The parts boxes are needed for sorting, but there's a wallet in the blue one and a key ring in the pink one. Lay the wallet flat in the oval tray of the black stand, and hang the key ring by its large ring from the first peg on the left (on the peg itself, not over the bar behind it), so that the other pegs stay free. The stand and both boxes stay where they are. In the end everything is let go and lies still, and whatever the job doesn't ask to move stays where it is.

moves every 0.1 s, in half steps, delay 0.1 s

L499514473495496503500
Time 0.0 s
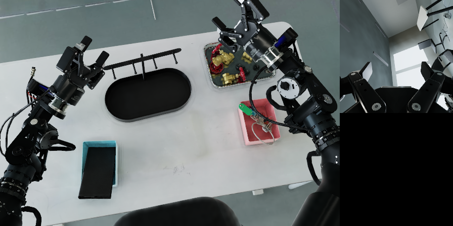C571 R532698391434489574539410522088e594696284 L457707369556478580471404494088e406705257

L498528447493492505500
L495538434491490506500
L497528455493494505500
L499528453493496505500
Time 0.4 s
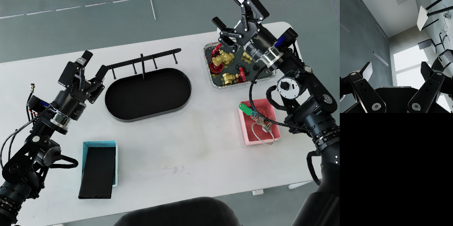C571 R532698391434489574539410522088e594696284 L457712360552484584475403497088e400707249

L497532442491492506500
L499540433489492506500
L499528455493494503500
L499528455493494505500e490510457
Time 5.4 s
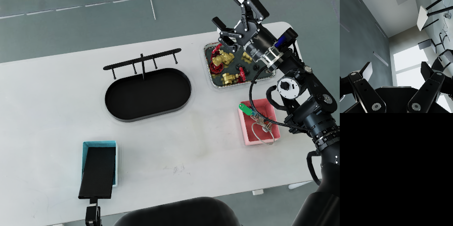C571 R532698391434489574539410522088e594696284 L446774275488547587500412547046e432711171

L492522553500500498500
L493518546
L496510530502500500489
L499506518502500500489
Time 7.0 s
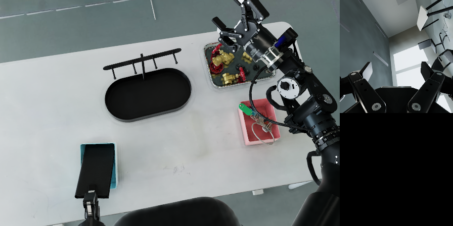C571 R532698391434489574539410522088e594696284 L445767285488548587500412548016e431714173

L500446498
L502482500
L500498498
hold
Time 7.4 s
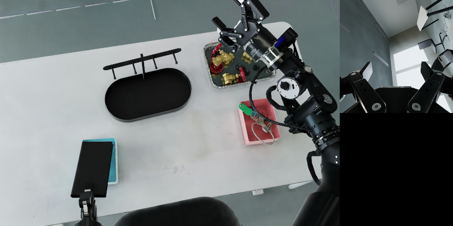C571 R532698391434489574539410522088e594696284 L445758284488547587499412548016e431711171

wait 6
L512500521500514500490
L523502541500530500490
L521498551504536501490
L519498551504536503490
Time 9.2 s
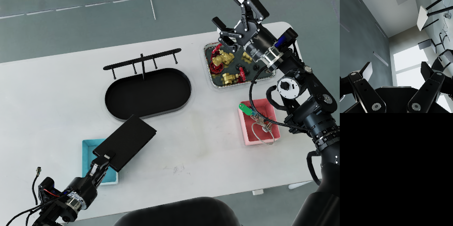C571 R532698391434489574539410522088e594696284 L460759308546546576528411537016e407720201

L523500572502530500490
L522498576502526500490
L521498567502522500490
L519498571504514499490
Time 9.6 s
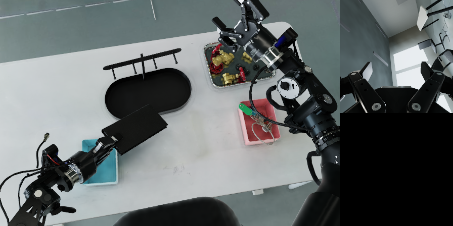C571 R532698391434489574539410522088e594696284 L464760320560546566535411530016e404721218

L518500573502508498490
L520502573500508500490
L520500573
L520502575
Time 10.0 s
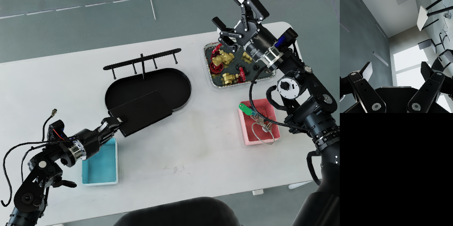C571 R532698391434489574539410522088e594696284 L467761335565546561537411526016e408721236

L521504571500502498490
L519524559
L515546550
L511562529
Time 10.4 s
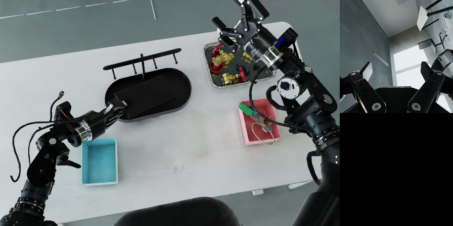C571 R532698391434489574539410522088e594696284 L470766348566545560537411525016e415718250

L509562518
L507550507e539482542
L506536503
L502522502
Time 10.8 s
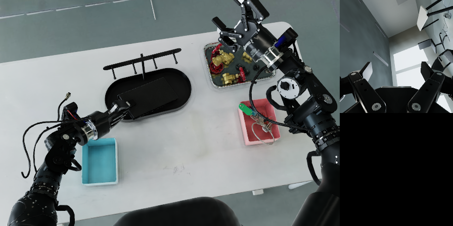C571 R532698391434489574539410522088e594696284 L471777351566545560537411526016e424716259

L502514502
L504504503500502500515
L504500501500502500515
L504498503500500500512
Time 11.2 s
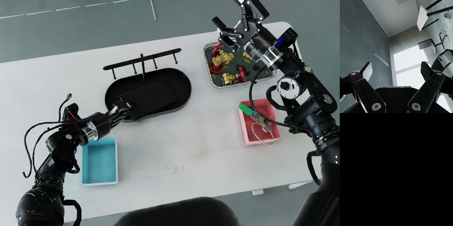C571 R532698391434489574539410522088e594696284 L471780351567545560537411525022e428714262

hold
hold
hold
hold
L493502513498488502510
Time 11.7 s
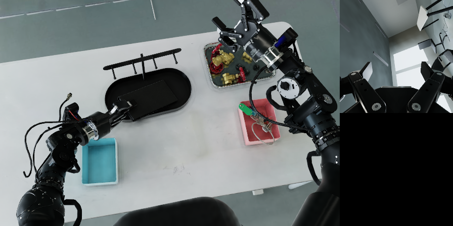C571 R532698391434489574539410522088e594696284 L471779351566545560538411525029e428714262

L487504526494476501510
L484504528494472501515
L484506529494472501510
L484504528494472501506
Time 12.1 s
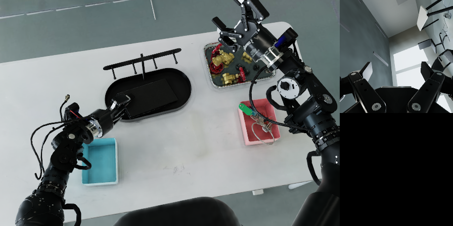C571 R532698391434489574539410522088e594696284 L469780357555548568534413535044e427717259

L488504528492472500500
L497502516496486499500
L499500514496488499500
L490502518496482501500
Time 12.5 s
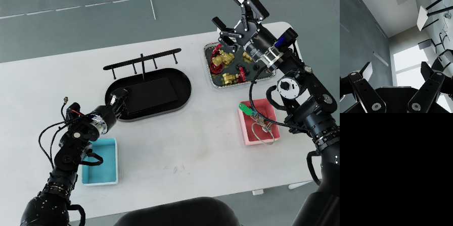C571 R532698391434489574539410522088e594696284 L466782361543552574528415544047e429718259

L494500519498484502500e506492511
L500500510498492500500e500490512
L496502509497494504500
L489502512497490504500
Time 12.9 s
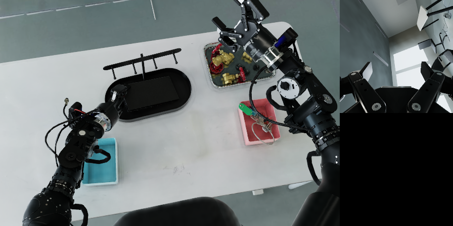C571 R532698391434489574539410522088e594696284 L465782364536554576524416548047e431717260

L493500513498488502500
L493500513498488500500
L495502513498490500500
L498502508
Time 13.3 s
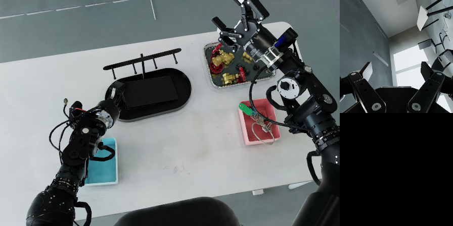C571 R532698391434489574539410522088e594696284 L463782367529555578520417552047e433717261

hold
hold
hold
R512518480498502500495 L494502499496500501500
R525536458494504501495 L488506498493498503500
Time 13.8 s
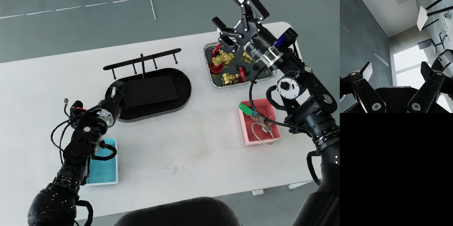C571 R532698390434489574539411521087e595696283 L463783367528556578520417553047e433716262

R534550450492504500500 L484504499495498503500
R523530468 L488502500
R523530468494504499494 L488502500496500501500
R527534456494504501494 L486506497494500501500
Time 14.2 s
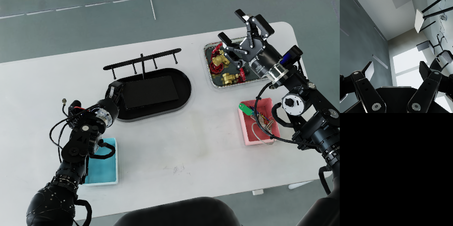C571 R536705382435491576540412524082e601697276 L461784367526559576521420556047e433715263

R533548447492504500500 L480506498493498503500
R523532468 L486504499
R523532468496504499495 L488502500498498502500
R527536456496504499495 L486506497496500501500
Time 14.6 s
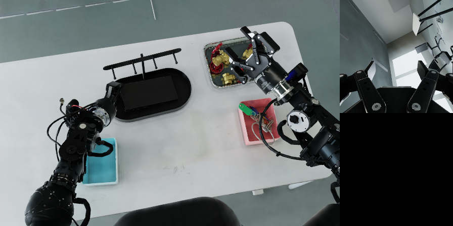C571 R541712374437494578541413526077e606697269 L459785366525563574521422559047e432714264

R533550447492504498500 L482508497493500503500e490486510
R521532467494502499500 L486504499e490488510
R519532465494502501495 L484504499495500505500
R525536456494504501495 L482508497493498503500
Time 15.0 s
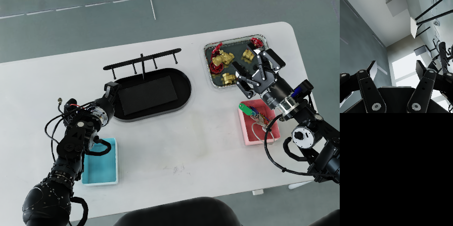C571 R546719366439497580542414528072e610696263 L457786366525565572522424562047e431713265

R531548447492504500500 L480508498493498503500
R519532465494502499500 L486504499
R519534465494502499495 L493494493
R527538456494504501495 L497490485
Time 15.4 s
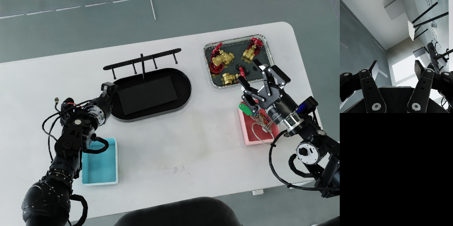C571 R551726358441499581543415530067e612695258 L454787365523568570522427564047e431712265

R531550447492504500500 L491490482
R517532465e505508466 L492496488
R519532465494502499494e501512464 L496484479
R527536456493504503494 L499470465
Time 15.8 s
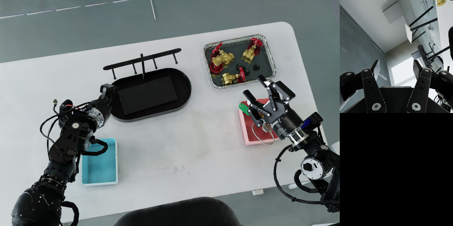C571 R556733350443502582543416532063e614695252 L454784362523568570522427564047e424713262

R531550445491506502500 L500462459e435496467
R521532465494504499500 L497478473e456490485
R519534465494502499495 L487474471
R527536456494504501495e495516452 L479456463
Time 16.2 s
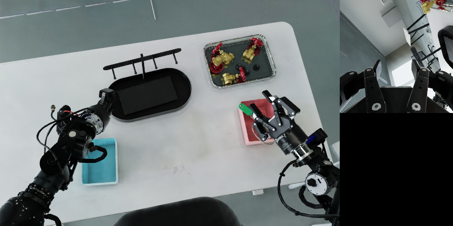C571 R561739342445505584545418534057e614695245 L455778356523568569522427564047e415713256

R533550447492506500500e491522441 L474448458
R525534466494506501500 L481468474
R523534466494504501495 L468476477
R527536458494504501495 L450472472e447464477
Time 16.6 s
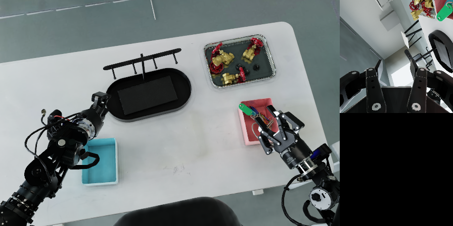C571 R566746334447508585546419536053e613698238 L451770350523568570522427564047e406711251

R533548447492504500500e484520448 L435468469e438454472
R521532465494502501500e481524449 L453478481
R527532467494508501495 L457478481
R527538456496506501495 L450472472
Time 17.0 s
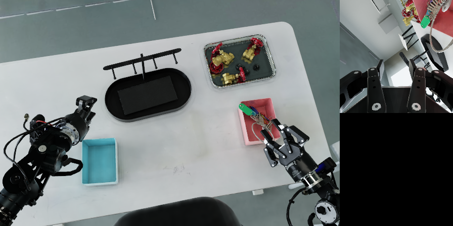C571 R570753326449511585547421539048e611700230 L442764345523568570522427564047e397704246

R533548447492506500500 L434468471
R521532465494504501500e479516463 L455480479e467462479
R519530465494502501494e475520460 L457480479e469458480
R528532463496506501494 L454474477
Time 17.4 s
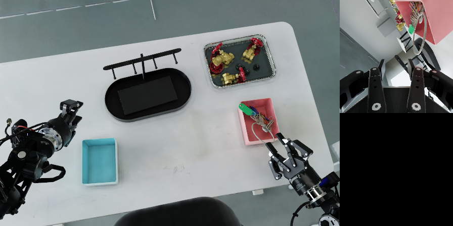C571 R575760318451514586548422541044e608702225 L433759340523568569522427565047e390698241

R526538460494506501500 L449474480
R520528469496504501500 L461480482
R515522476 L472486486
R508522489496502499500e479520484 L485494491
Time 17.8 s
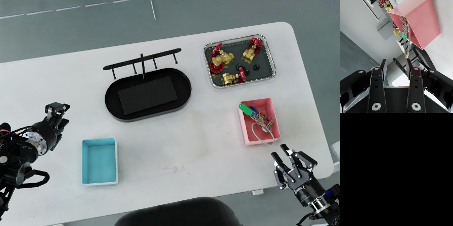C571 R579766312453516587549423541039e605705221 L425755336523568569522427564047e386693236

R502522498e474524487 L494498497e494484501
R504518503498504502500 Le495484505
R500518502 L496498499
R500514502
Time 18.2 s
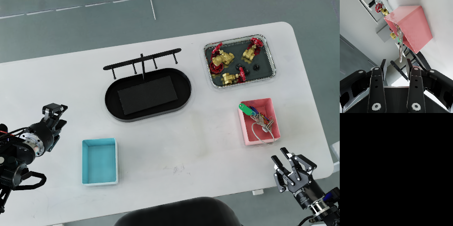C571 R580770311454519587550424543039e602708220 L424754336523568569522427565047e385690236

R500514502498502502500
R499514504
R498512502
R498506500
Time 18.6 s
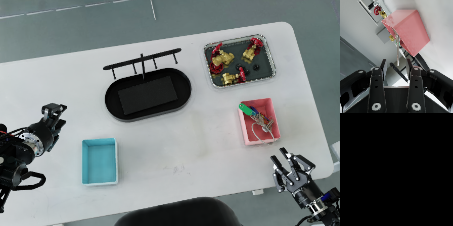C571 R580773311455519587550425543039e600710220 L424754336523568570522427564047e385690236

Re491506494
Re493504495
hold
hold
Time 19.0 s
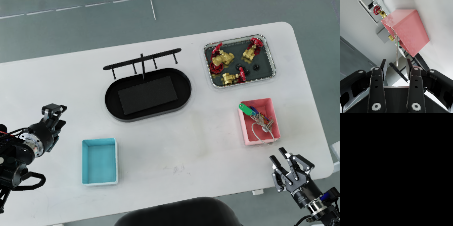C571 R580773311454519587551425543039e599711220 L423754335523568569522427565047e385690235

hold
hold
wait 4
R490506522
R479510543498502500500
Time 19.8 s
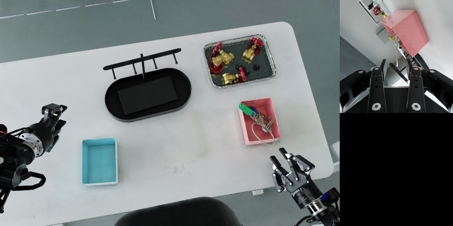C571 R580774312455520587551425543039e599711221 L424754336523568569522427565047e385690235

R474506548
R474502540
R484502528502500500489
R491500517500500500489
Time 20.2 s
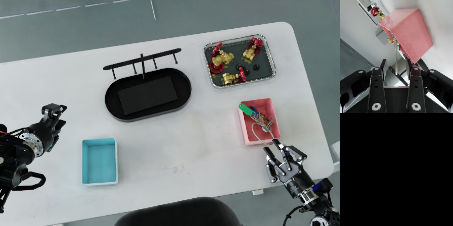C571 R576775319456520587551425543037e598714224 L424754336523568569522427565047e385690235

R495500507500500500465
R495496505502500500470
R497496504502500500483
R497498504500500500495
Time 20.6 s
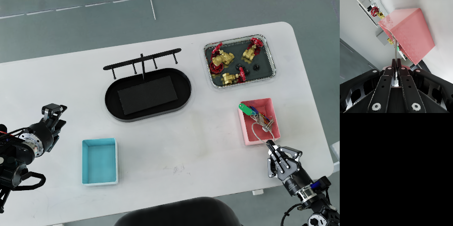C571 R576776320456521587551425543005e598715225 L424754336523568569522427565047e385690235

R497498504500498500495
R497498504502498500495
R498476502
R500454502
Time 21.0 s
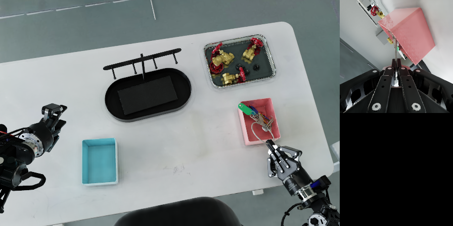C571 R575775321456520587551425543005e598714225 L424754336523568569522427565047e385690235

R500434498
R500426498
R500418498e543434480
R501412496e544426484
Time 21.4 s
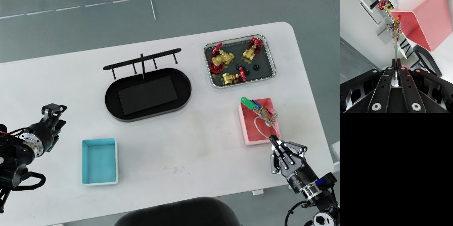C571 R575762321456520588551425542005e603706220 L424754336523568569522427565047e385690235

R499446496
R497484495
hold
hold
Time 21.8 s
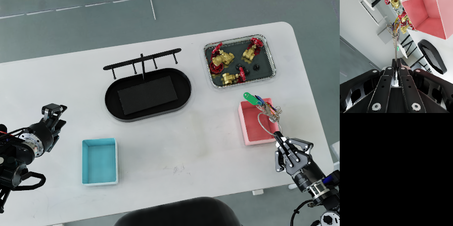C571 R575753321456520587551425543005e608698219 L424754336523568569522427565047e385690235

hold
R478492518485498501495
R456484536471494502495
R455478530481492502495
R457476534484492501495
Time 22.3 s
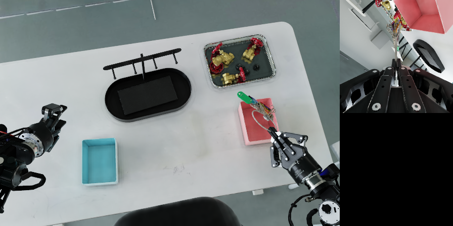C571 R571752324454530584551432553005e611695222 L424754336523568569522427565047e385690235

R452480539473494503495
R457474534483492503495
R457476534484492501495
R448482537475494501495
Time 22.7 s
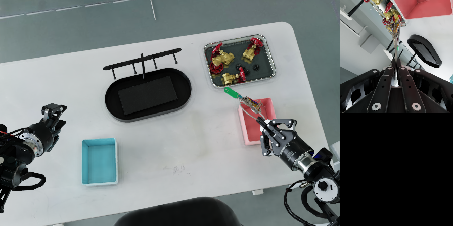C571 R563750331451543576550443565005e615692231 L424754336523568569522427565047e385690235

R446474534483492503495
R445478532485494503495
R439486531481496502495
R426480534483494503495
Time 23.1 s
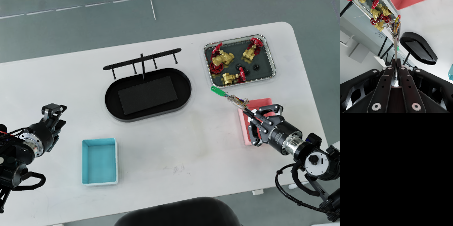C571 R554748336448553567549454574005e615694240 L424754336523568569522427565047e385690235

R452482525493496503495
R453484521495496503495
R441498519487498502495
R424490524485496503495
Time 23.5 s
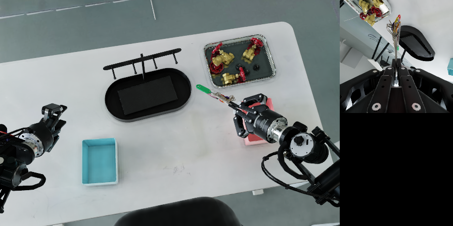C571 R542747340446560559547463580005e611699251 L424754336523568569522427565047e385690235

R449488519493496503495
R452490517495498503495
R440500515491498502495e471508553
R422496515491496504495e463506566
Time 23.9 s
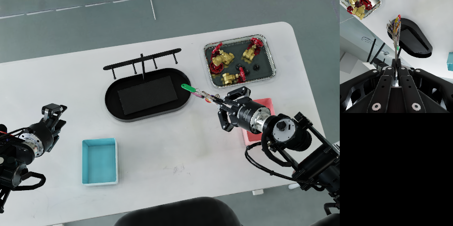C571 R531746343445564553546470583005e606703261 L424754336523568569522427565047e385690235

R455494514
R453494513496498501495
R440502513492500500495
R420498513493498503495
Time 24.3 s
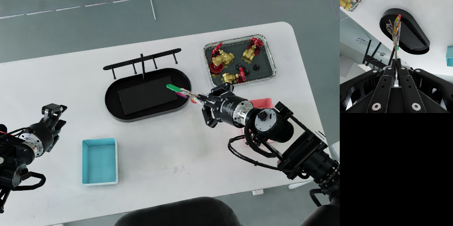C571 R522746345444566550546475585005e601704270 L424754336523568569522427565047e385690235

R451496511
R455496512498498500495e478472549
R440500513492498500495e466466559
R428496516494496499495
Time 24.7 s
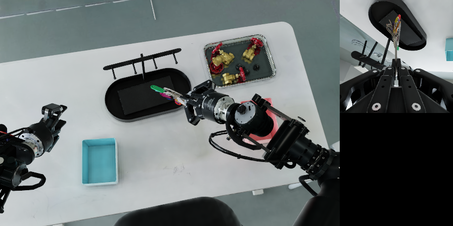C571 R508747346442568545545481587005e594701280 L424754336523568569522427565047e385690235

R454492515
R451496509496498501495
R440502513492498500495e451482541
R424498514494496501495
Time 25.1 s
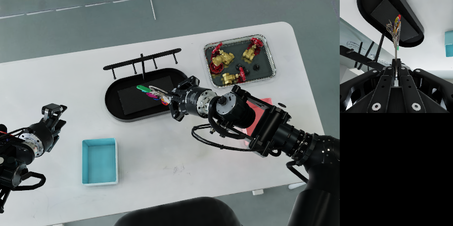C571 R497748348442570541544485588005e586698289 L424754336523568569522427565047e385690235

R451494511
R452498507496500501495
R440504513494500501495e443474532
R428498512494496501495e434470534
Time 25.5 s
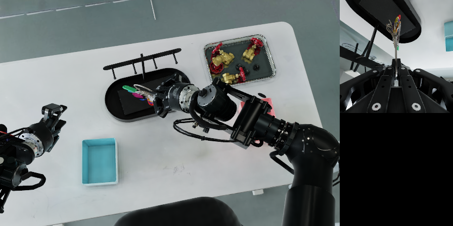C571 R486748350441572537544490589005e576696295 L424754336523568569522427565047e385690235

R453494511
R460496508498500502495
R462500507496500501495
R462498505e462470517
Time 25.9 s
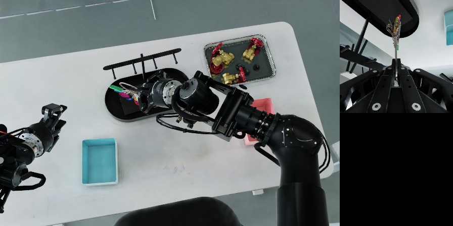C571 R477748352441573535543492590005e567693299 L424754336523568569522427565047e385690235

R469498504498498500495e468464516
R480496510
R480496506498500500495
R481498502
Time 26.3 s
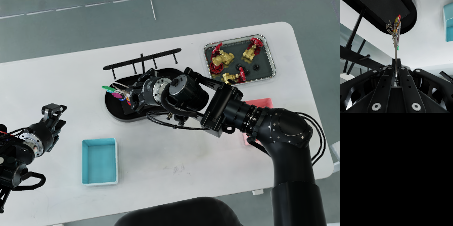C571 R471749352440573532542495590005e561688301 L424754336523568569522427565047e385690235

R483498505e480474508
R485498505498498502495e482468509
R488496510
R493496507
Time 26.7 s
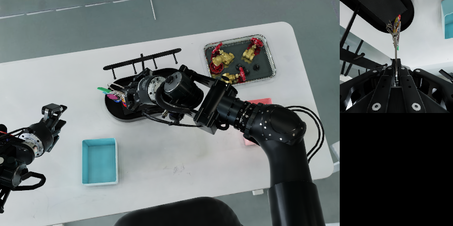C571 R468749353440574530542497591005e557685302 L424754336523568569522427565047e385690235

R494498501
R497496504
R498496502
hold
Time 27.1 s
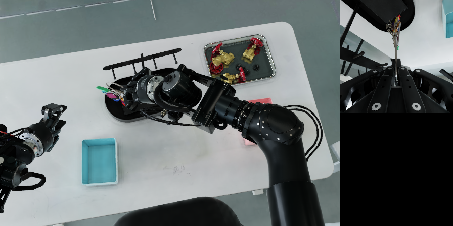C571 R467749353440574530542497591005e556684302 L424754336523568569522427565047e385690235

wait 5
R494504521
R490506541502502498495
R488508551
R485508546
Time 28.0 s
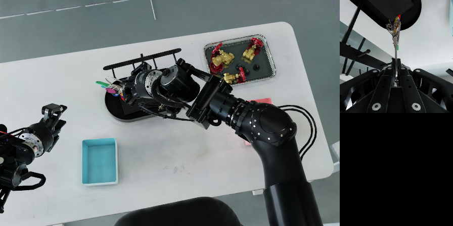C571 R466749358440574531542496591005e551684302 L424754336523568569522427565047e385690235

R492516529
R498522510
R500526500
R502526498
